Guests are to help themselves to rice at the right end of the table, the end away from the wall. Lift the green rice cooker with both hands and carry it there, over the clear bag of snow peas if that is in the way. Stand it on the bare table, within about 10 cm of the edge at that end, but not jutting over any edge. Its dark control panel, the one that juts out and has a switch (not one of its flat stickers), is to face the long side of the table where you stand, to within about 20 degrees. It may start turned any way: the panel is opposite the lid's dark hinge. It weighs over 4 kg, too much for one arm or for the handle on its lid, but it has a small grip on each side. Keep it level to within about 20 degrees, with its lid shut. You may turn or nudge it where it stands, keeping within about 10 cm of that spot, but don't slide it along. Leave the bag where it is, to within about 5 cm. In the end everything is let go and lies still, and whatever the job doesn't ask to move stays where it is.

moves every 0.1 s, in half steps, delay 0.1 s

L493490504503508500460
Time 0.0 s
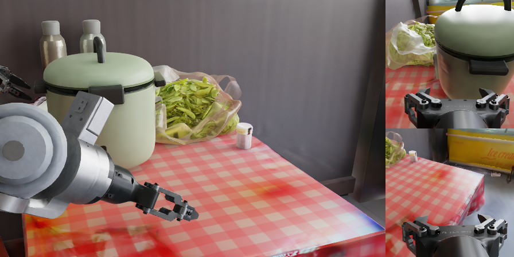C521 R494585397552558562578497437103e371545316 L394581535576557530535504406102e272536449

L486480509507518499460
L482470518511524500460
L482464521513528501474e472456557
L490454521514534500486e475460571
L496454521514536500494
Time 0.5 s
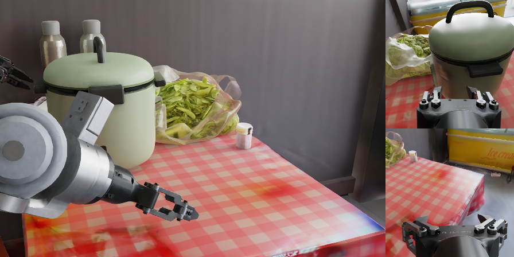C521 R494585397552558562578497437103e371545316 L392573536582554518514511402051e268530459

L507450524516534498500
L514448523516534498500
L526444520516534498500
L531442520516534498500
L540444514516536498500
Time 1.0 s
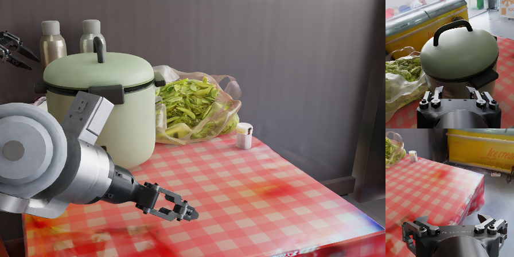C521 R494585397552558562578497437103e371545316 L396560540585552497482524405047e267525481

L543446514516536498500
L548448511516536498500
L551448511516534498500
L555452507514534500500
L558458504513536499500
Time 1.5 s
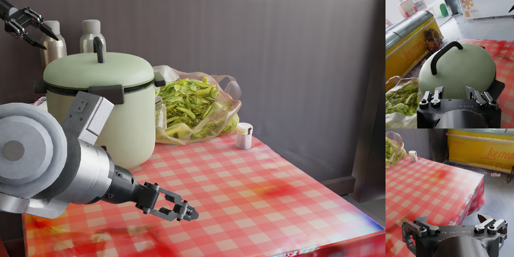C521 R494585397552558562578497437103e371545316 L409546541581553476452537420047e276518507

L558464501514536497500
L555470501516534498500
L555476495514536500500
L552482493514534500500
L531492500508518500500
